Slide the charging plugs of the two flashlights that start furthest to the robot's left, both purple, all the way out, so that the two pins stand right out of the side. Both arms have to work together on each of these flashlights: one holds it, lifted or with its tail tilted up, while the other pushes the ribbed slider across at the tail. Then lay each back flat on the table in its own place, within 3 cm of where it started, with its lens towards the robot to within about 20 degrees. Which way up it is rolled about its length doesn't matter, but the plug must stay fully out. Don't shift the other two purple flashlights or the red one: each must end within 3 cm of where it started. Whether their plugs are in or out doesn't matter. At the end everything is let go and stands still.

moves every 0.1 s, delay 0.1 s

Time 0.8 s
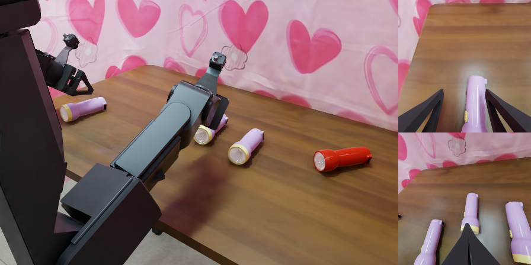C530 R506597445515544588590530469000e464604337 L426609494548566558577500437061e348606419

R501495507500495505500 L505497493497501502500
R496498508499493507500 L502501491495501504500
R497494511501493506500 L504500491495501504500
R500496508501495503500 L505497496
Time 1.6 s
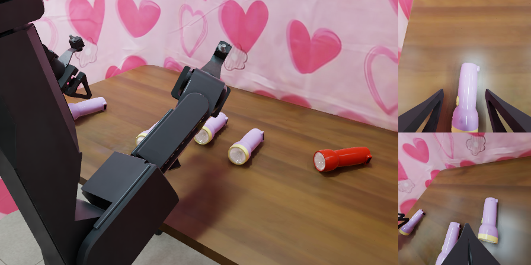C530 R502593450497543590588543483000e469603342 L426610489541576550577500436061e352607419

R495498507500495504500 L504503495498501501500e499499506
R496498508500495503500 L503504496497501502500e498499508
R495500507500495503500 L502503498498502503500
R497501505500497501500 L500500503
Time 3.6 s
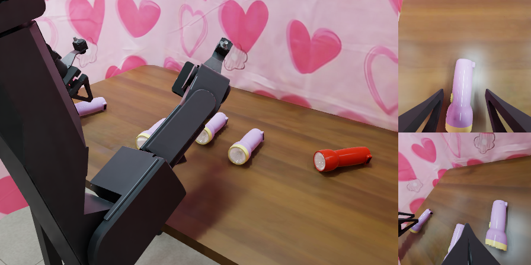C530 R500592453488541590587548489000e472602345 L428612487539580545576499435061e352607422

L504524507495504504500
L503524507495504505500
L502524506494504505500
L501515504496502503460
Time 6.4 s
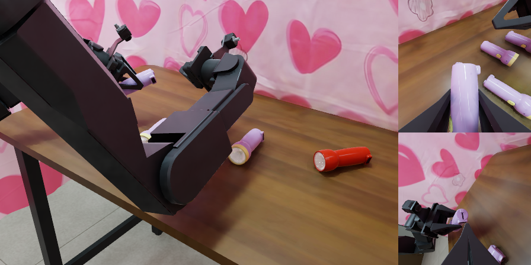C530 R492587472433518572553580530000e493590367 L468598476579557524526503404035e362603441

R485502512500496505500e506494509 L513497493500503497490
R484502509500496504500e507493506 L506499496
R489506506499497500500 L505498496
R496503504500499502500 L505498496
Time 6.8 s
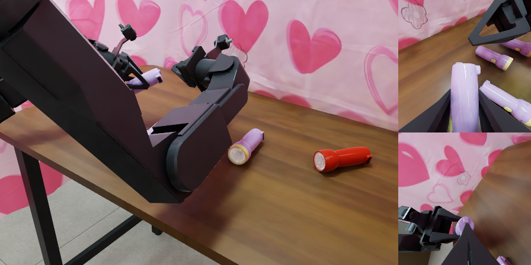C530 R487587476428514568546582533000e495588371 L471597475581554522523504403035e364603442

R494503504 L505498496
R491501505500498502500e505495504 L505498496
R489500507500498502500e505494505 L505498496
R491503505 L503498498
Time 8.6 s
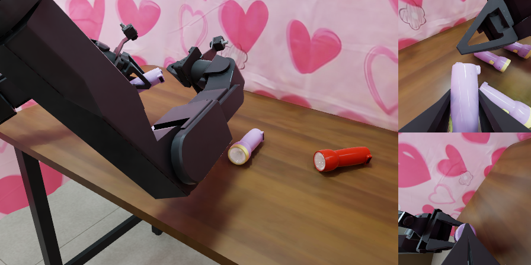C530 R484588478426511566543584534000e496586373 L472597474582554521523503403035e365603441

R491501503
R490499504
R490498504e501498503
R490497503e501498503
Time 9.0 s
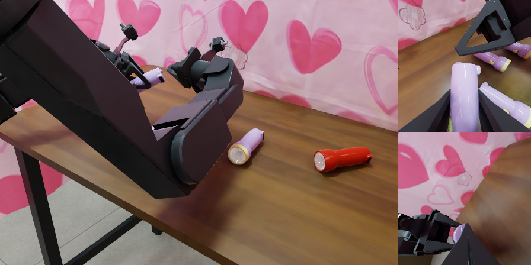C530 R484589479427512567544584533000e496586373 L472597474582554521523503403035e365603441

R492498500
R497494501
R498494501
R498494501
R497494501
R497494501
R498494501
R498494501
R498494501
R498494501
R497494501
R498494501
R498495500
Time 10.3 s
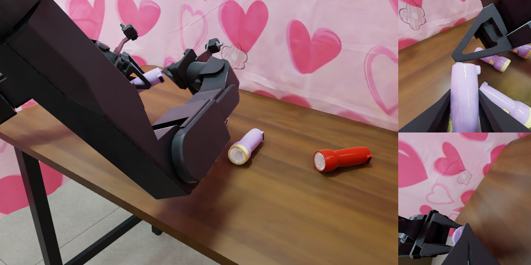C530 R481590480426513566544584533000e496586373 L472597474582554521523503403035e365603441

R499496500
R499496500
R499497501
R499497501
R499497501
R499497500
R499497500
R499497500
R499497501
R499497501
R499497500
R499497500
R491498499
R482500498
R484501495
R488507492
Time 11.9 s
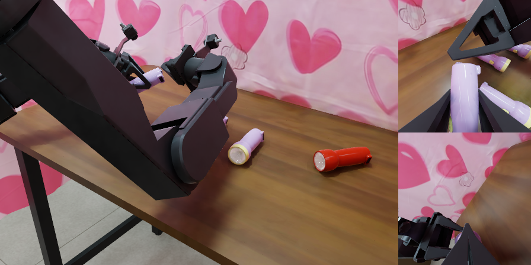C530 R480587480427511568544583534000e496586373 L472597474582554521523503403035e365603441

R494509489
R497510485
R498512481
R499514479
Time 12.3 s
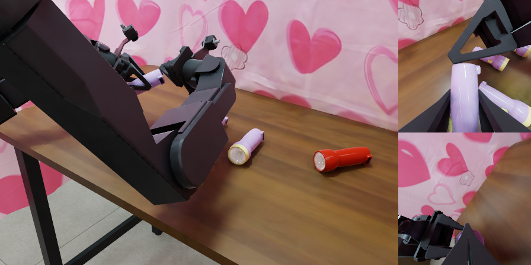C530 R479588478427511568544583534000e496587371 L473597472582554519521503402035e365603441

R500515478 L499499504
R501515477 L498497507
R506511482 L498496510500497499490
R509508488 L498495511501497499490
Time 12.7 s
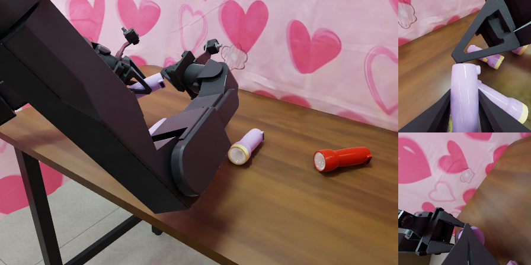C530 R481589473427511567544583535000e496588367 L473598470582555517518502402035e365603441

R510504494 L498495511501497499490
R511503497e507495498 L498495510
R512502498e509493499 L498495510
R513503499 L498497507
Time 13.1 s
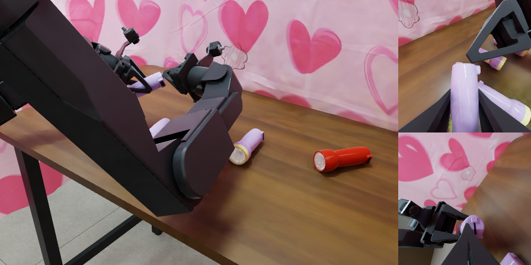C530 R482589471425511566543583535000e497587365 L473598472582554518520502402035e365603441

R511500502 L497500504
R510499503 L497501503
R510500502 L498501502
R508501501 L498501501
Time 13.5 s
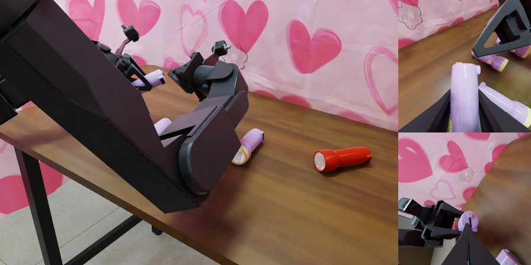C530 R485589471426511566543583535000e499586366 L473597473582554519521502402035e366603441

R506502500 L498501502
R505503500 L498501502
R505503500 L498501502
R504502500 L498501501
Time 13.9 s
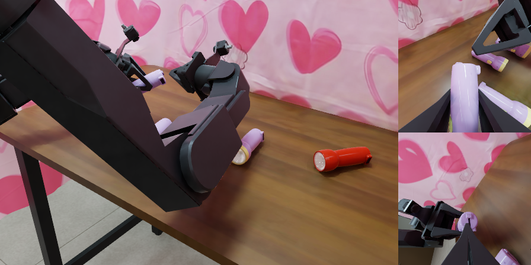C530 R486589472426511566543583535000e500585366 L473597473582554519521502402035e366603441

R504501500 L498501502
R504501500 L498501501
R503501500 L498501501
R502500500 L498501501
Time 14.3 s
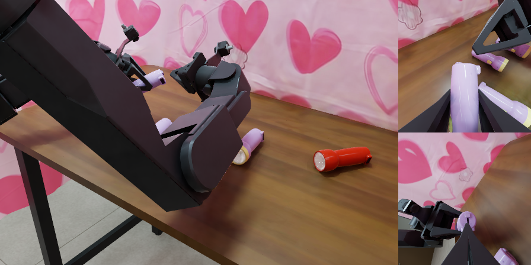C530 R486589472426511566543583534000e500585366 L473597473582554519521502402035e366603441

R502500500 L498501501
L498501501
L498501501
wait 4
R497498508
R494497514
R492497513
R486499513
R486502512
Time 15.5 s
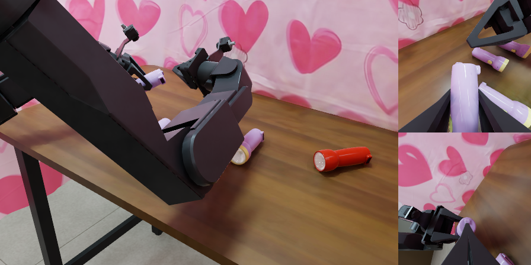C530 R487587475427511567544583534000e500584368 L473597473582554519521503402035e366603441

R487501512
R488499511
R490500508
R489502506
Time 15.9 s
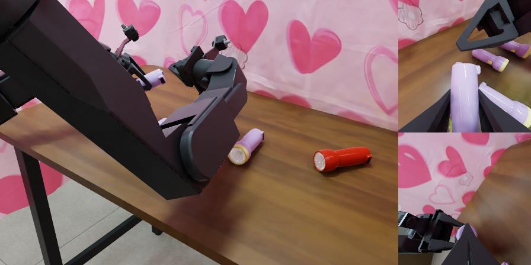C530 R485587478426511567543583534000e499584371 L473597473582554519521503402035e366603441

R487503506
R485503506
R486503505
R489502503
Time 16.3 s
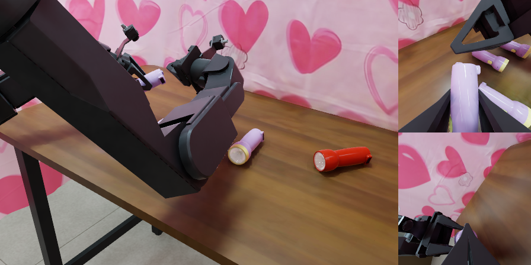C530 R483587479427511567543583534000e499584372 L473597473582554519521503402035e366603441

R491503502
R492502502
R491502502
R491502501
R491502501
R491502501
R491502501
R491502501
R492501501
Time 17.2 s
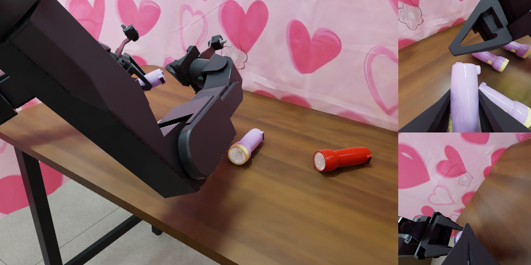C530 R483588480427511567544583534000e498584373 L473597473582554519521503402035e366603441

R495501501
R498501500
hold
hold
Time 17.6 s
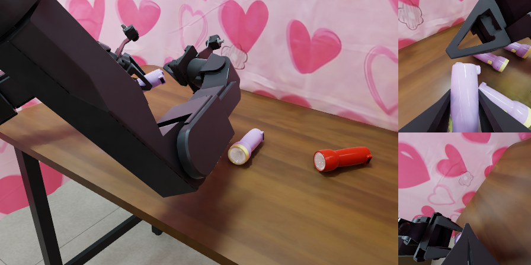C530 R482588480426511567543583534000e498585373 L473597473582554519521503402035e365603441

R491504497
R482507494
R483507491
R488505491
R493504487501497500500 L502498501
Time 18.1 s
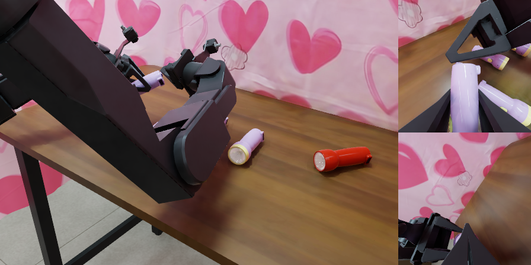C530 R480590480428511568544584532000e497586371 L472598473581555519521502402035e365603441

R495504482501497500500 L503497501
R496507479 L503498502
R497506479 L503497501
R497506479 L503497502
